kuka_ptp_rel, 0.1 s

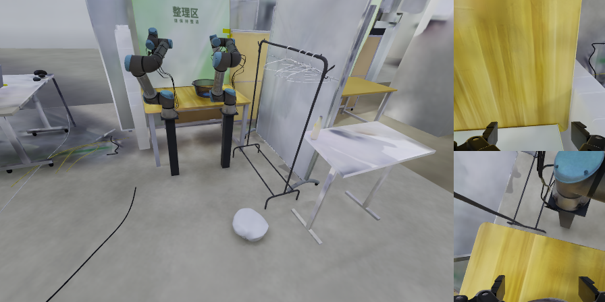R joints 83 -118 105 -74 -107 -24, 270 -280 1094, -8 -28 -96, -32 92 -24, 88. L joints 71 -126 111 -102 -83 -17, 375 355 1147, 47 -2 -88, 1 100 -2, 87. Camera -1921 381 1577, 78 -28 -55, -30 -95 6

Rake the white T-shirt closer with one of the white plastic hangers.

R: PTP_REL {A1 4.33, A2 0.04, A3 0.55, A4 3.35, A5 -1.33, A6 3.13}
